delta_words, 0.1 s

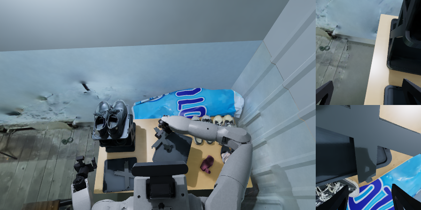R 56 1191 451, 11 99 11, -76 1 65, 57. L -511 1221 231, -17 62 76, 97 -1 23, 89. Camera 1436, -1 87 48, 100 1 0

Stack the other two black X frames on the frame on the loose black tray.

R right 3 near 1 tipaway 0 open 1 L left 7 down 1 away 1 tipaway 0
